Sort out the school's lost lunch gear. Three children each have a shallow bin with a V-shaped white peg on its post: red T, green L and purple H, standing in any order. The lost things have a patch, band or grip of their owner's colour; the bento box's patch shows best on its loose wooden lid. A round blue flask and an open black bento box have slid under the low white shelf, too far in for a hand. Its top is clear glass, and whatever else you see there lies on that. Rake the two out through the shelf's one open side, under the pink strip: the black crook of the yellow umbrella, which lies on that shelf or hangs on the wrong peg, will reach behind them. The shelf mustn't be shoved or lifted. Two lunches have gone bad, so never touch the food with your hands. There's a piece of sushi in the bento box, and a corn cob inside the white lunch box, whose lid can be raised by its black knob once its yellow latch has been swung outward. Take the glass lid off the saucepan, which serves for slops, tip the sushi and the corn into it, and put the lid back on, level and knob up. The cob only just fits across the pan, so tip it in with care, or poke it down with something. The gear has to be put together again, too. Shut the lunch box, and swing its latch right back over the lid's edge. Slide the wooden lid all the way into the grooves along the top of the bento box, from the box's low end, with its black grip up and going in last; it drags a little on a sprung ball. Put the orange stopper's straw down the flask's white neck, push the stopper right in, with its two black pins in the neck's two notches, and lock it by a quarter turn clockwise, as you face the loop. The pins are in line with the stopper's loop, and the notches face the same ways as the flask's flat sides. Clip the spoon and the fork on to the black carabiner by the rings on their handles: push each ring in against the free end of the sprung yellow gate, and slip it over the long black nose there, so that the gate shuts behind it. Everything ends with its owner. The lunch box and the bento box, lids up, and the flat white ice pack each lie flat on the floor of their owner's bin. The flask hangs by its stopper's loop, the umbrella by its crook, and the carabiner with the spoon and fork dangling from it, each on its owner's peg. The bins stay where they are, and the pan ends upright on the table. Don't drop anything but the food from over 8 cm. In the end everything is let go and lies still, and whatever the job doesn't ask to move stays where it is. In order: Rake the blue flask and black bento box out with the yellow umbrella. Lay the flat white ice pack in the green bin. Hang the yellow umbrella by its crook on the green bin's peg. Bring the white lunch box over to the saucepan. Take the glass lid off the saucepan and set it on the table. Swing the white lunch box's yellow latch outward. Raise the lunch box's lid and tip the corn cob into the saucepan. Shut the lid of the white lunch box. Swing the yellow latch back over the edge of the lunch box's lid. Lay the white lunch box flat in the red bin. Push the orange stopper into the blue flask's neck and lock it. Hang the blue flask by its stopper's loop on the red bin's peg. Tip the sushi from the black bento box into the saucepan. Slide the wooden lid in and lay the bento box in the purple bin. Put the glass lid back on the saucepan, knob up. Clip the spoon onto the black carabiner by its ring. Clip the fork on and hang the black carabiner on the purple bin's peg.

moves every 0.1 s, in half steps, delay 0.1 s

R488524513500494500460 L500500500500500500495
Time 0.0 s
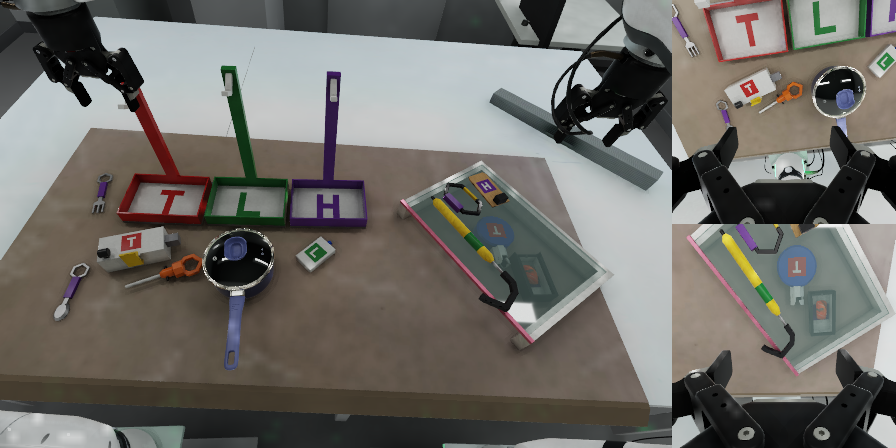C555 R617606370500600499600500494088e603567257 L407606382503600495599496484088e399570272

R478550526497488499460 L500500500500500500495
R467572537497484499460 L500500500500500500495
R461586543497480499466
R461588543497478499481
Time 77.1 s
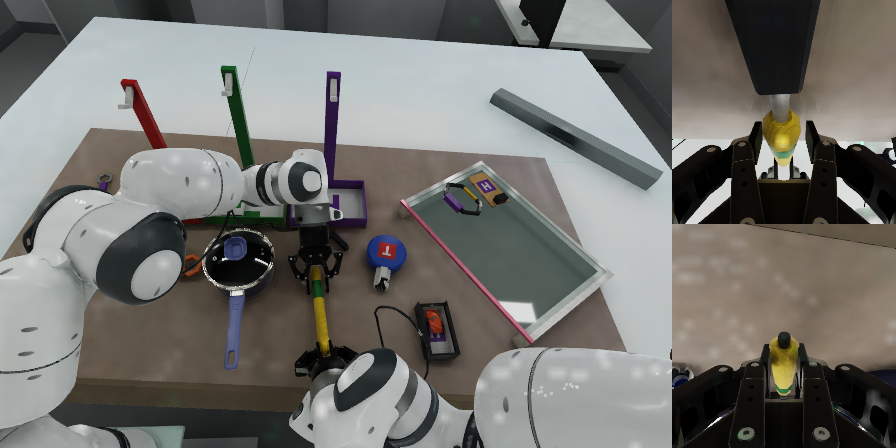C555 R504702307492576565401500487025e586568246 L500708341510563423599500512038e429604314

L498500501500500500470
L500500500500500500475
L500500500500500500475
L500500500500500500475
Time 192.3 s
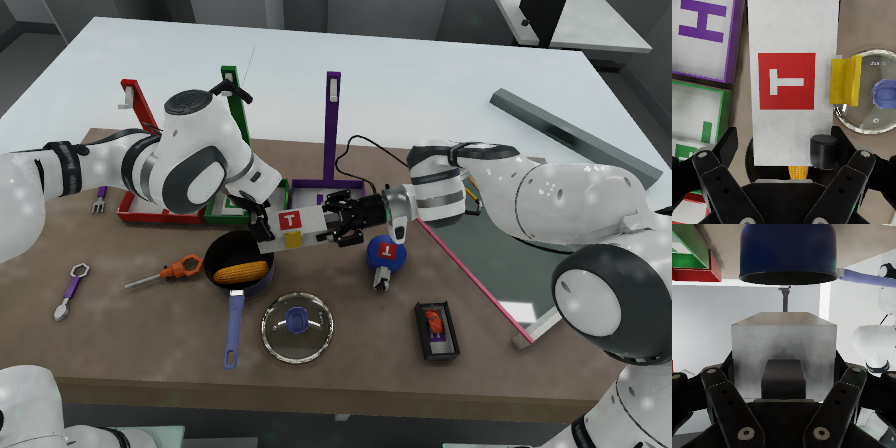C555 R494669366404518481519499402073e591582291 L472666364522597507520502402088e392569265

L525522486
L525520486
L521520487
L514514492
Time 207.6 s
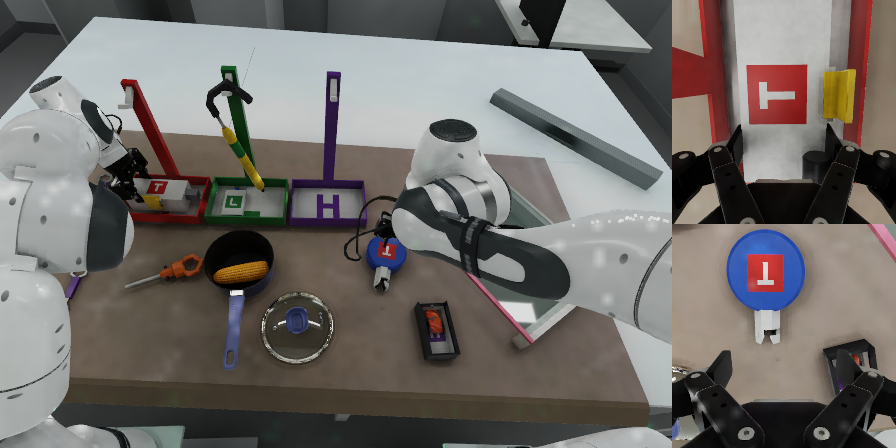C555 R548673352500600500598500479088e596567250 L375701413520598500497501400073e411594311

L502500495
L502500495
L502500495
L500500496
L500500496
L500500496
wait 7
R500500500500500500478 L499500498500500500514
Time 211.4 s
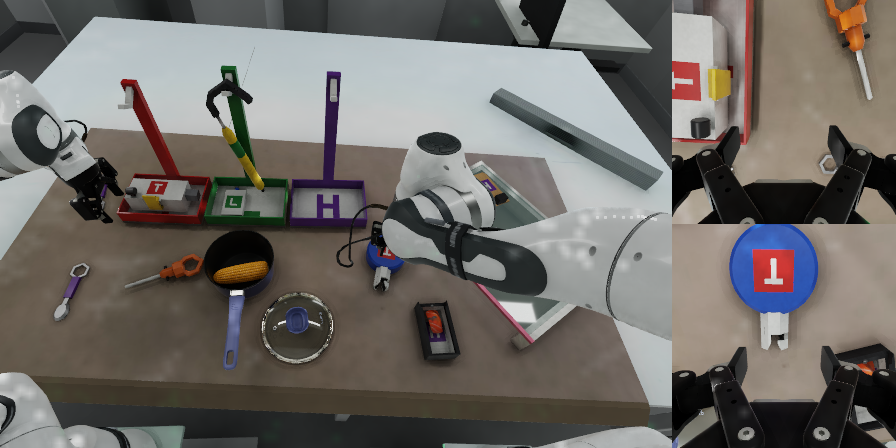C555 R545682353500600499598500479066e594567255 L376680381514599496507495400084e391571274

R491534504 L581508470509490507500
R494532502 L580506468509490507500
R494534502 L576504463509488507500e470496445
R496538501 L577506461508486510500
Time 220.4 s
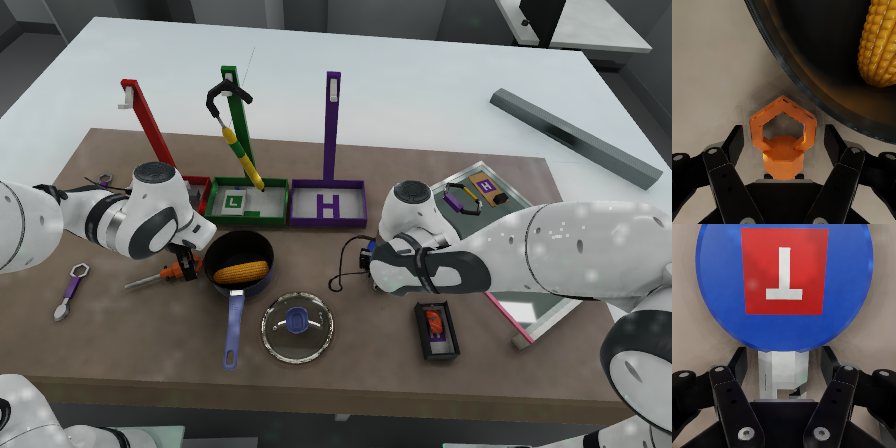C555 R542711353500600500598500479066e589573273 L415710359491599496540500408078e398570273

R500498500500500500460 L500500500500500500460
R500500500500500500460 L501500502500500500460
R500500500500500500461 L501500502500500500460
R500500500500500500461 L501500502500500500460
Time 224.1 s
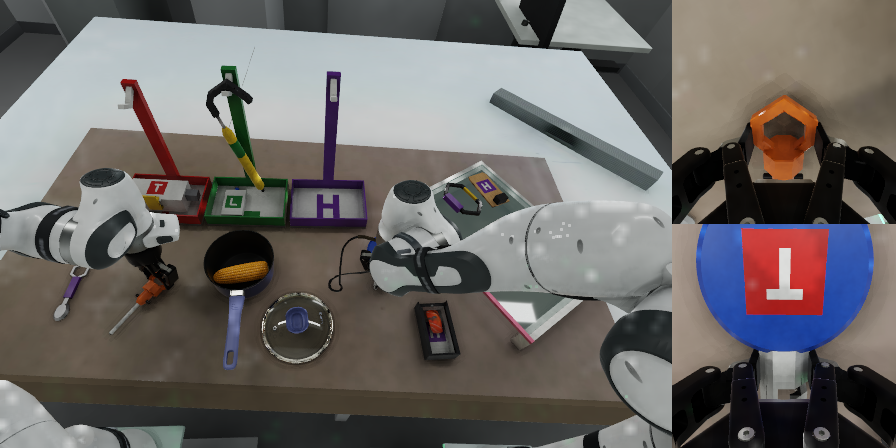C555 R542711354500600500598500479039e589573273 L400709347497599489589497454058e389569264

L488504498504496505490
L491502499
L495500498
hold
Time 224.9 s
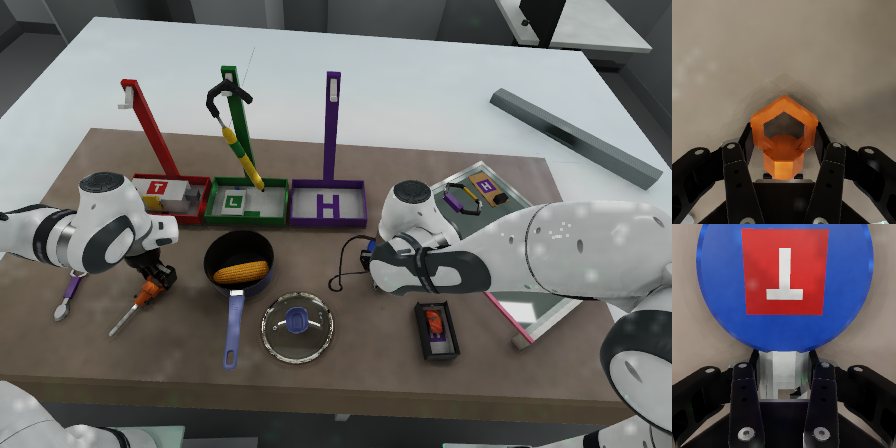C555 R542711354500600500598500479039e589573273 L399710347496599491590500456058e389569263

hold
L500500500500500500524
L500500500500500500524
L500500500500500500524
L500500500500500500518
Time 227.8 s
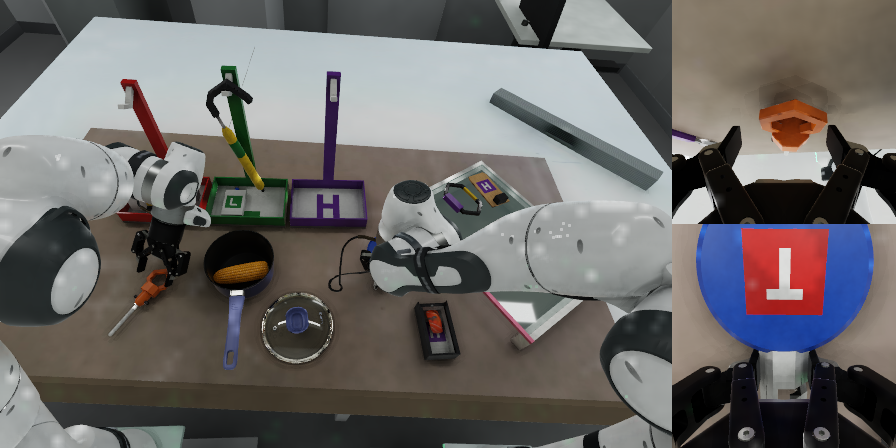C555 R542711354500600500598500479039e589573273 L396707346467573440590504456082e414581294

L520520503489502494500
L522516502491500493500
L522518500491500493500
L522518500491500493500
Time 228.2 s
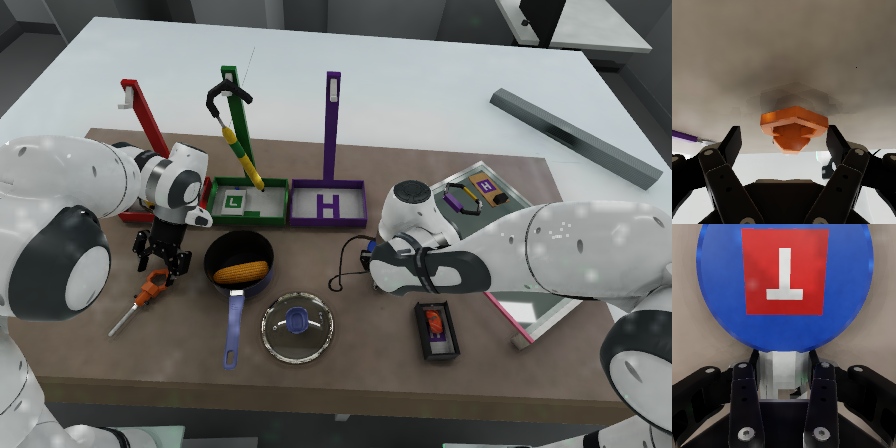C555 R542711354500600500598500479039e589573273 L397707347467572439590504456082e416582296

L516518502491502495500
L510516503495502498500
L505512502
L503506501
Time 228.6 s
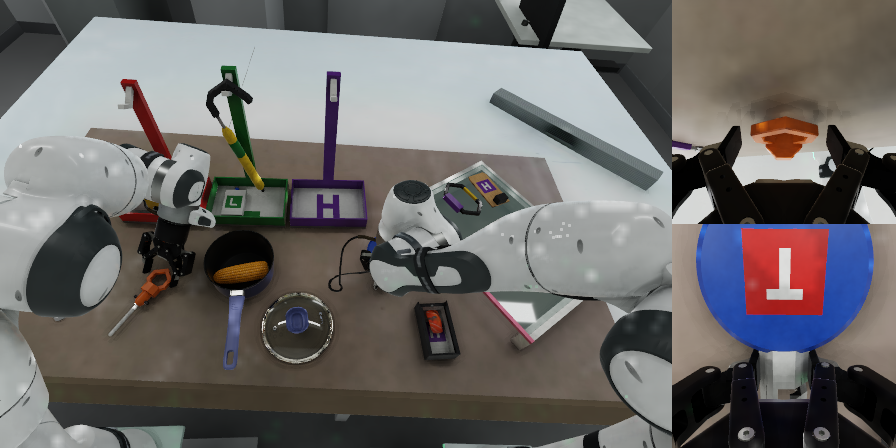C555 R542711354500600500598500479039e589573273 L399710347469571437590500456082e417584298

hold
L502494499
L501492497
L501494497
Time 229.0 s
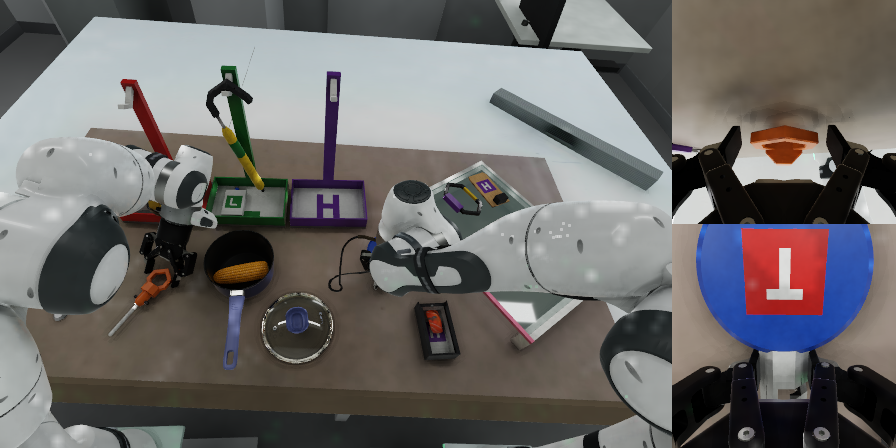C555 R542711354500600500598500479039e589573273 L399711347468570436589500455082e418585299

L500494496
L500494496
L500494496
L499494496
L499496496
L499496496
L498500494
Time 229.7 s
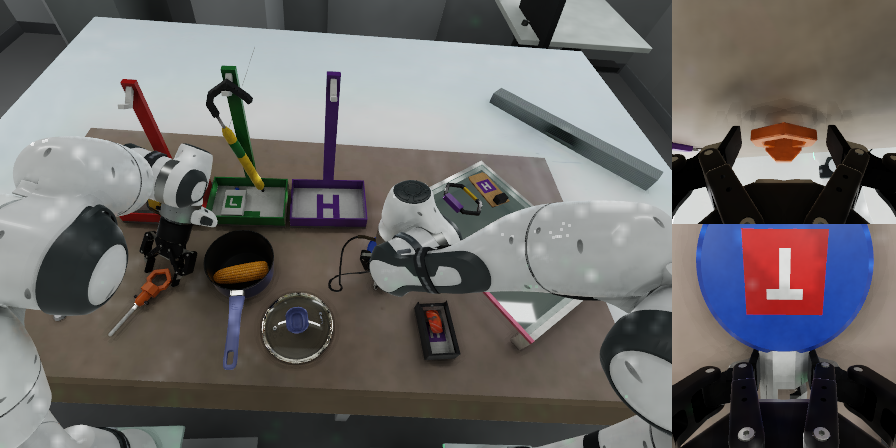C555 R542711354500600500598500479039e589573273 L399710348469571437589499455082e418585299

L498502494
L500502494
L500502494
hold
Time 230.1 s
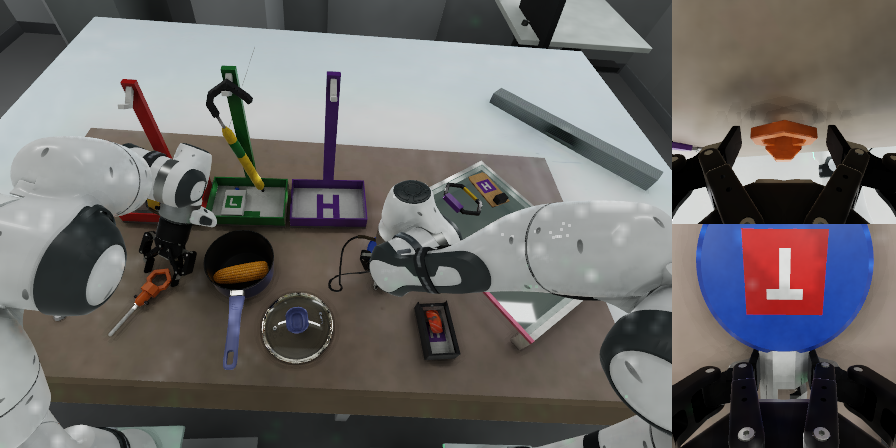C555 R542711354500600500598500479039e589573273 L399710347469571436590499455082e418584299

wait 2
L499502503
L499502503
L499502503
L499502503
L499502503501500502460
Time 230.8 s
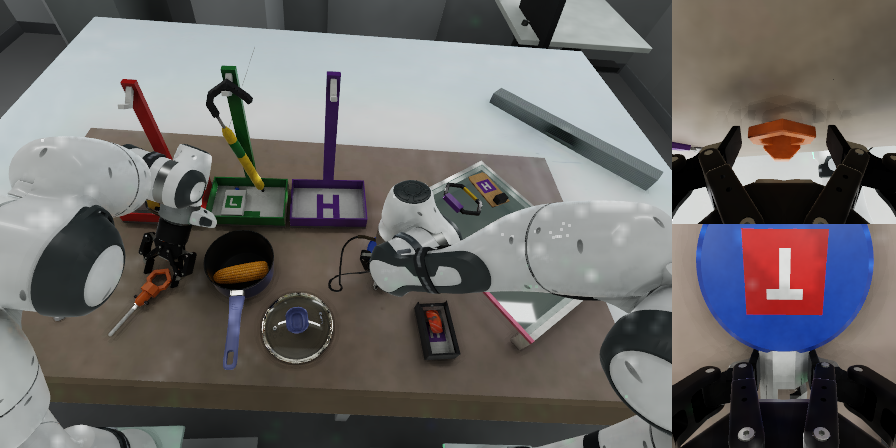C555 R542711354500600500598500479039e589573273 L399709347469571436589499455082e418584298

L499502503501500502460
L498502501501500502460
L498502501501500502460
L498502501499500503460
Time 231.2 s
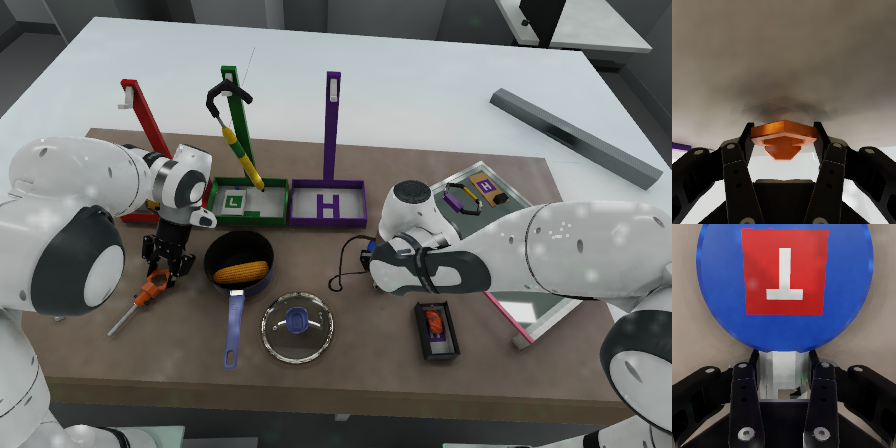C555 R542711354500600500598500479039e589573273 L399710347469571437589499455059e418584298

L498502501499500503460
L498502501499500503460
hold
hold
hold
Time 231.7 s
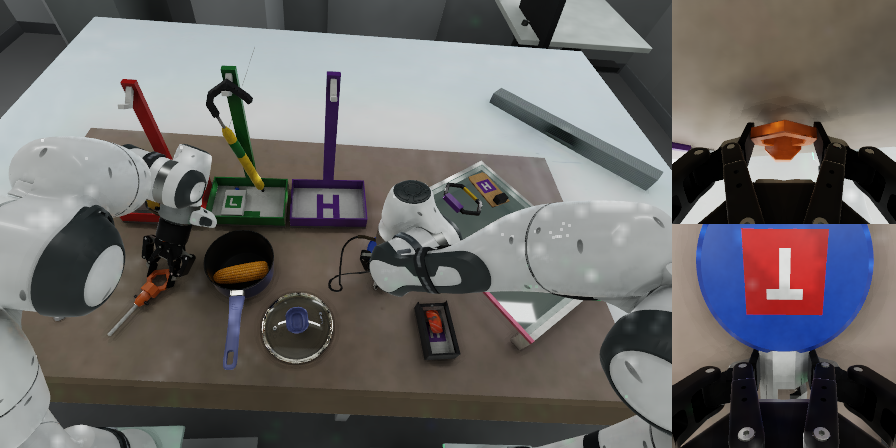C555 R542711354500600500598500479039e589573273 L399710347469571437590499456059e418584298

hold
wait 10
R500454500 L500464504
R500408500 L500426504
R499382503494504507490 L511396506504498499490
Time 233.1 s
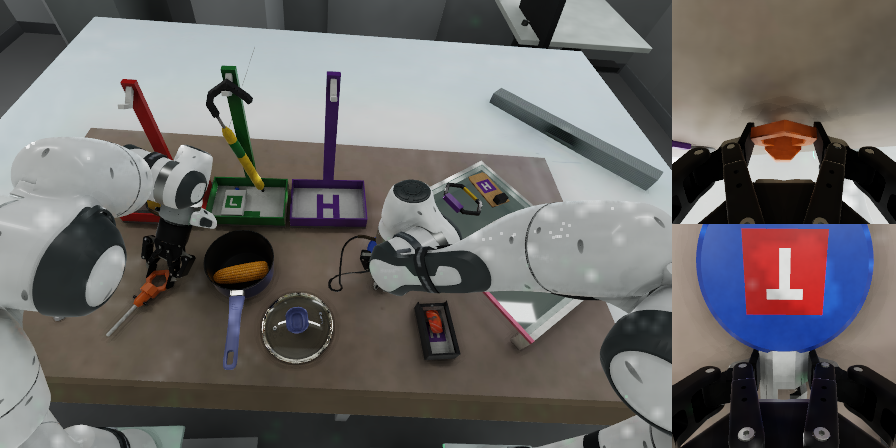C555 R542710354501600499598499479039e589572272 L399709346468570436589500455059e418584298

R499370503489510515490 L523374508509498496490
R498396501484514524490 L546376507517494493490
R500428504479514528490 L562386505523494493490
R499460507478512526490 L561410501522494491490
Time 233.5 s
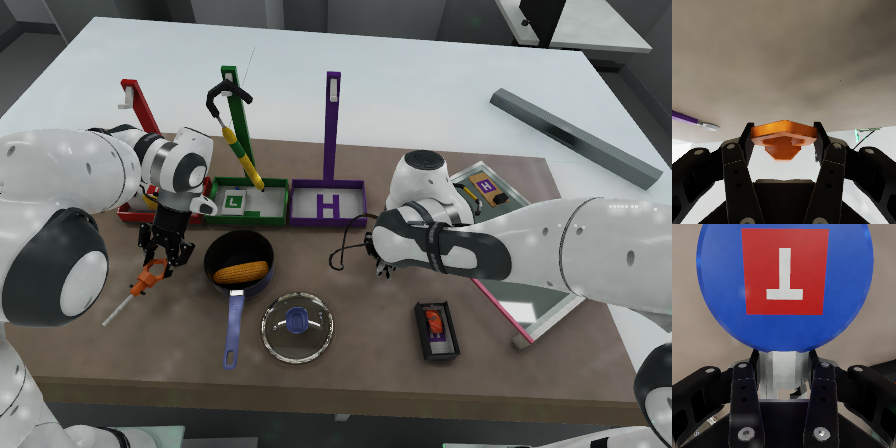C555 R542694354496600494596502472039e591570266 L402696349468571438590502456059e415581293

R495476509478512526490 L566422499525494492490
R489482511479512528490 L573432499525492492490
R484484515479514528490 L581434498527490491490
R484490515484508524490 L565446496522492491490
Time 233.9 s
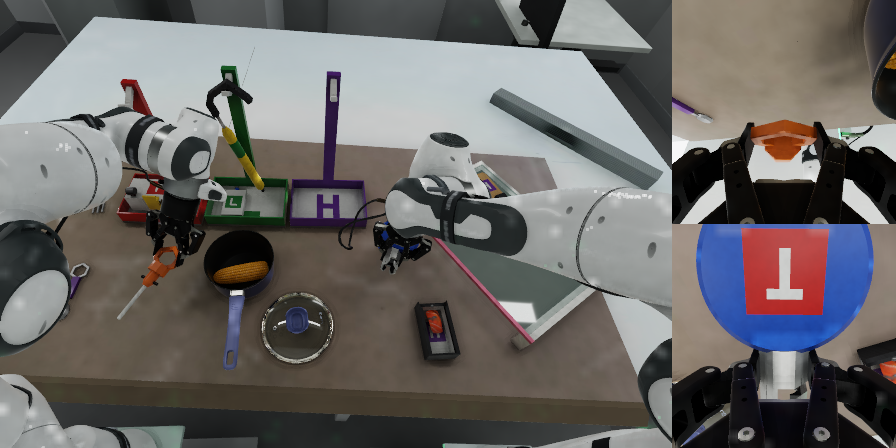C555 R544689354485598484593508464039e593570266 L412687351470578445591507460059e412576286

R485490517484510524490 L570446498523492488490
R483488516483510526490 L573444499525492488490
R483484516480512530490 L584440501529490486490
R485486517484508526490 L570448498523492487490
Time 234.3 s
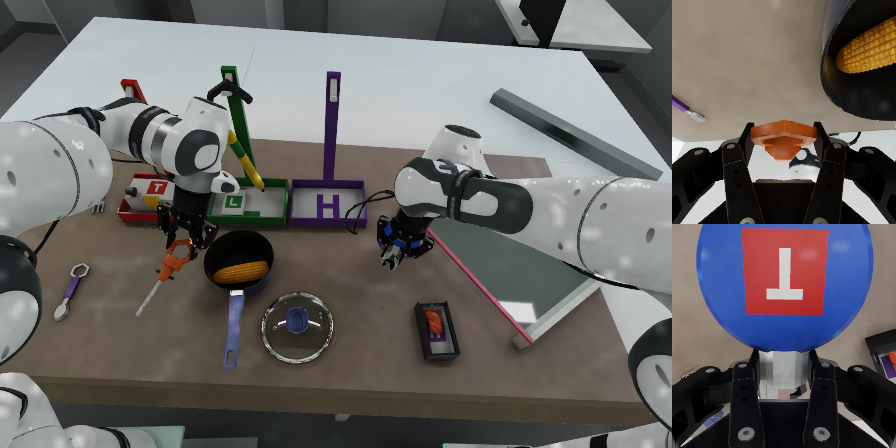C555 R544687355476594477589512457039e593570269 L421681353471583453592511463059e410574281

R487486520484510526490 L574444496525492486490
R484486519483512526490 L575442498525490486490
R481482518481512529490 L584436501529488486490
R484486519486510525490 L569444496523492487490
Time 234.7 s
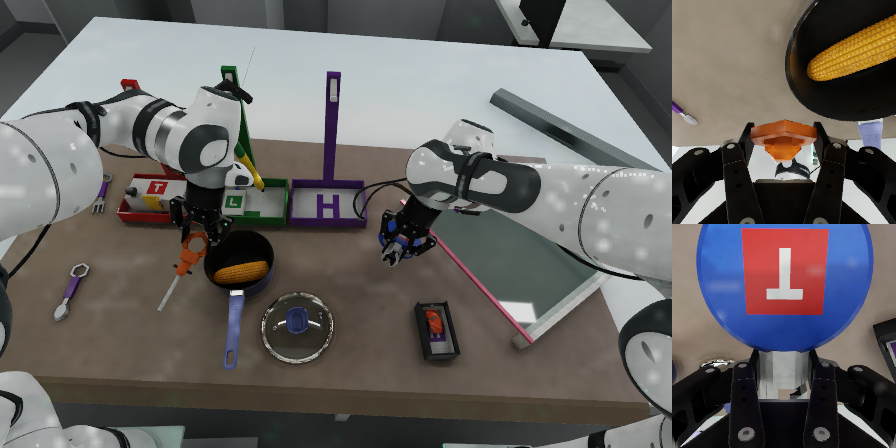C555 R544685356466590471585515450039e594572272 L431676354474589462594514468059e408572277

R485486521486510525490 L572440497523492487490
R485484521485512527490 L574438501523492488490
R482480520481514529490 L582432506527490487490
R485484521486510525490 L566440504522492489490
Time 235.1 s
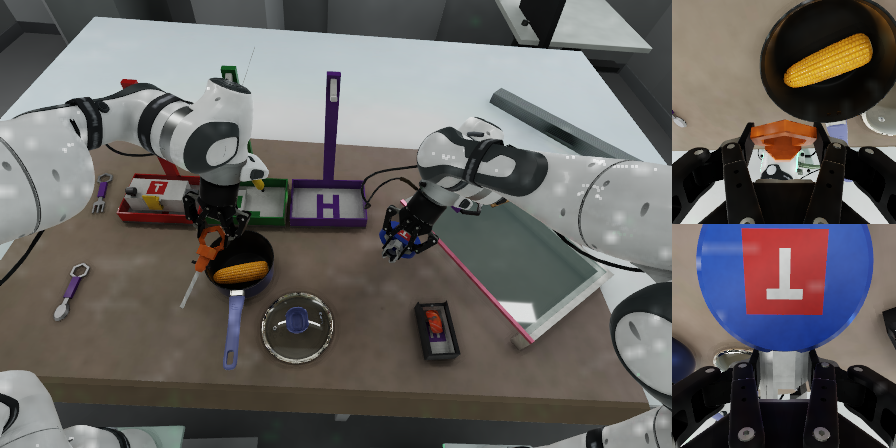C555 R543683357457584466580518443039e595573275 L442670355477593471595515473059e406571274

R486484523485510527490 L566438504523492488490
R484482524485512527490 L568434507526492490490
R483480522482514531490 L575430511529492491490
R487484522487512527490 L558436505524494490490
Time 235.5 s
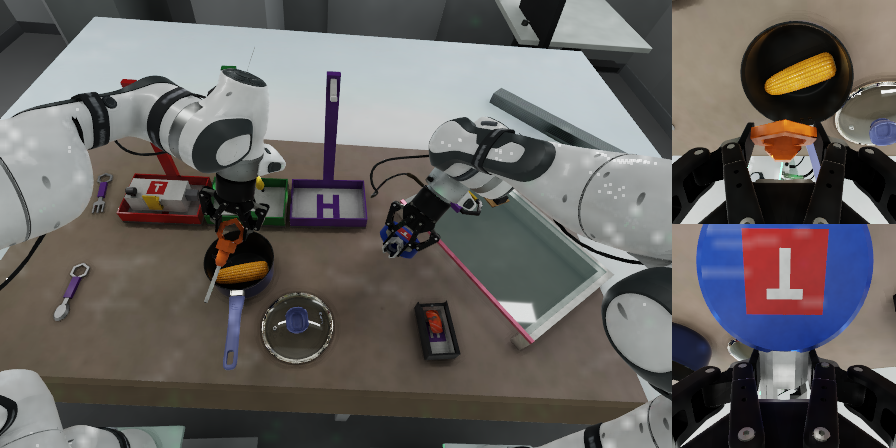C555 R543681358448577462575519436039e596574279 L453665357480596480596515478059e405570272

R487484522487512527490 L561434506525494492490
R486482523486514529490 L561432508527494491490
R484478524484516530490 L571426510529492491490
R488482524489512526490 L554434506523494493490
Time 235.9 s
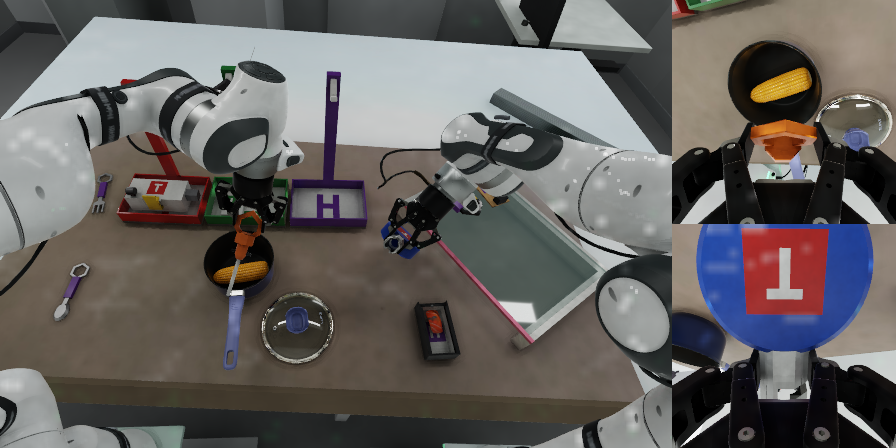C555 R543679359439568459569519430039e597576282 L463659358482598490597516483059e406570270

R489482526487514527490 L557432507523494493490
R487480527485516527490 L560432510525494492490
R487476527482518531490 L572426514529492491490
R488480524486514525490 L556436510523494493490
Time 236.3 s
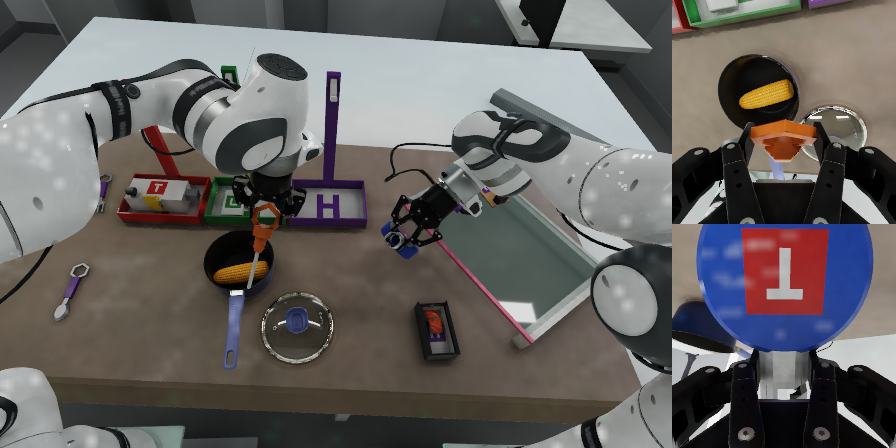C555 R543677360431559458562519424039e599578285 L473653360484599500598516488059e407570269

R489480526486516525490 L560434510523494493490
R487478527484518526490 L564434515526492494490
R485474527481520527490 L575430520529492493490
R489480526486516523490 L561442517524494495490
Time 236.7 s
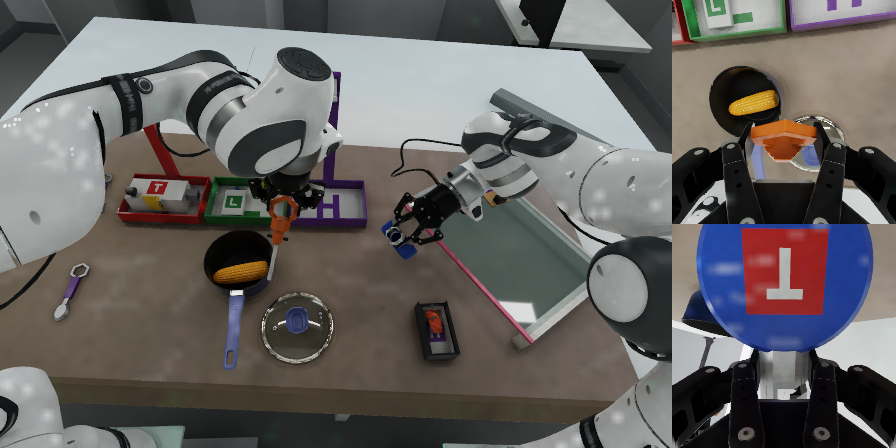C555 R543675361423549458556518419039e601579288 L482646361485598511599515494059e408570268

R491480527484516524490 L565442517524494495490
R490478530483518526490 L569440522524492495490
R490474530481520527490 L579432524527490493490
R492480529486518523490 L565440522521494494490
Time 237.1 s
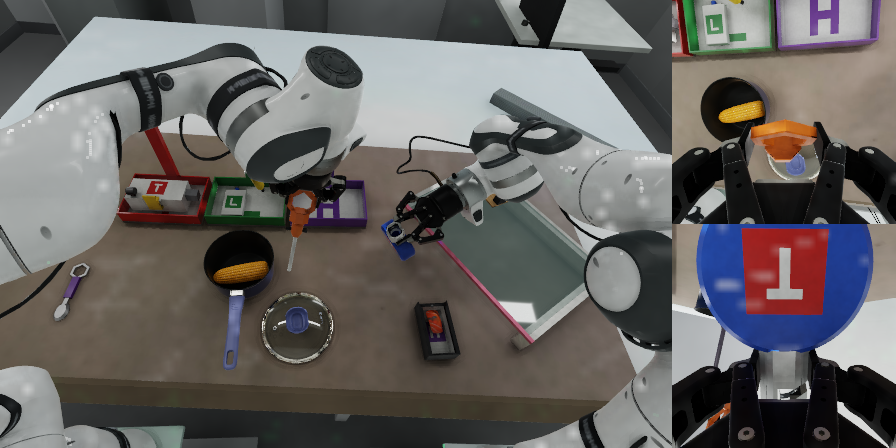C555 R542673362417539459549515414039e602581291 L492641362486597521599515499059e411570269

R494480528486518523490 L568438520524494495490
R492476529484520524490 L570436524524492495490
R493472531481522527490 L579428524527490493490
R493478526484518524490 L564438520521494494490
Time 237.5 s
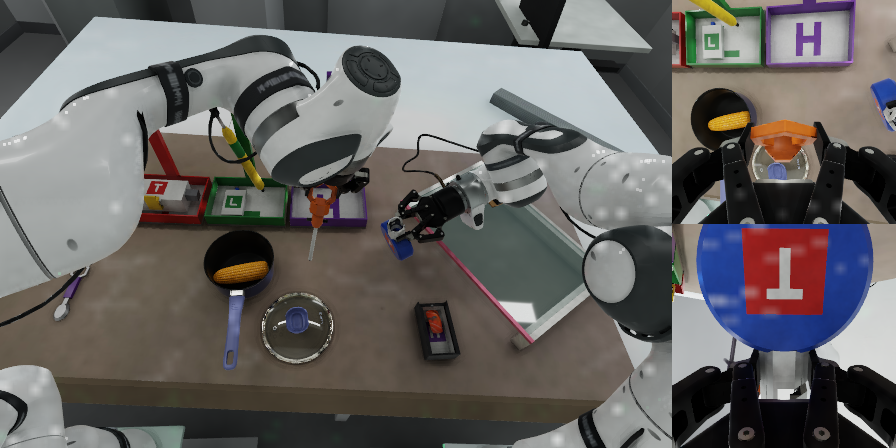C555 R542671364412528462542512410039e604583293 L502635364486594531599513504059e416572270

R495480526484518524490 L566436519522494496490
R495480526484520524490 L566434521524492495490
R493476526481522527490 L574426522528490495490
R496480523486518523490 L558434516522492496490
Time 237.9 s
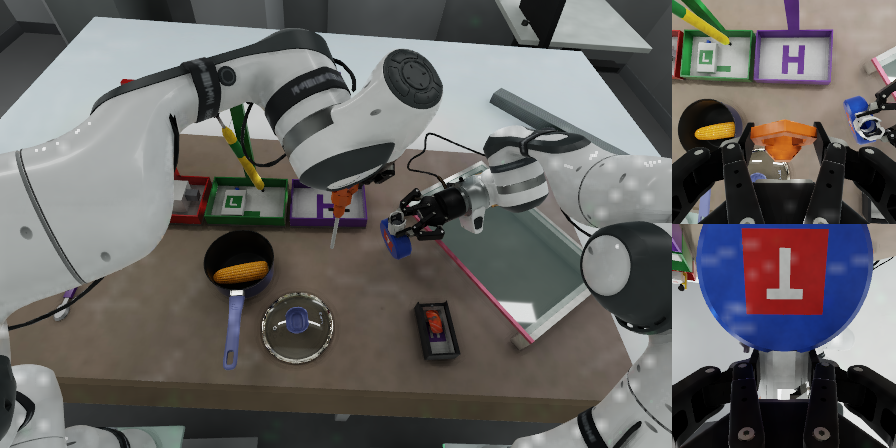C555 R542668366408518466536507407039e605584295 L512629366487590541599511508059e422574271

R497484519487518520490 L562434514520492496490
R497484519488518520490 L563430518522490496490
R495482519487518520490 L574422522526488496490
R495484515490516517490 L559434517520490496490e550528523
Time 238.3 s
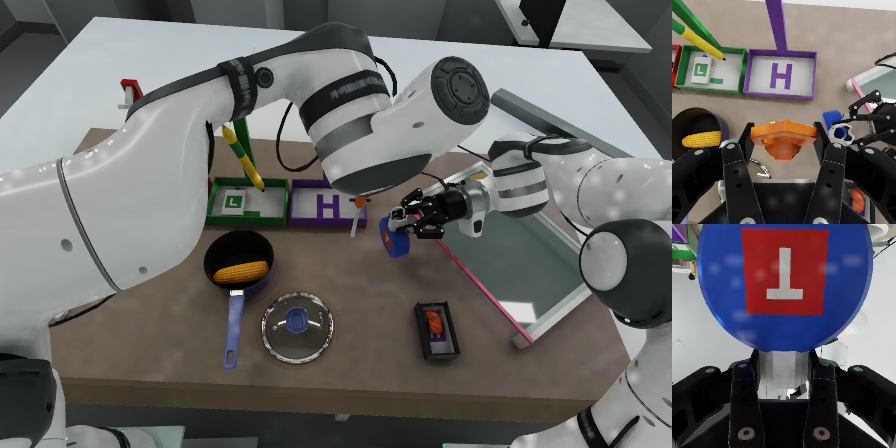C555 R542667367405509470531503405039e606585296 L522623367487585550599508512059e428576273

R497486514491514514490 L563434518522490496490e557536524
R497488514494514513490 L566432521522490496490
R495486515494514513490 L567424527524490495490
R495488515496512512490 L550436523517492495490
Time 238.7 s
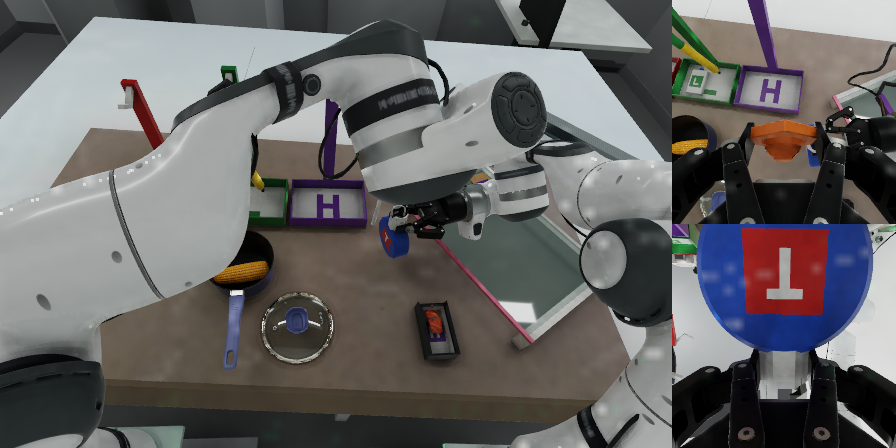C555 R542666368404505472528500404039e607586297 L532617368485579559598506517059e437581275

R496490512497510510490 L549438519517492495490
R496490512497510510490 L543442517517492495490
R496490512497510510490 L541440516517492495490
R497494510499508507490 L529446512513494495490
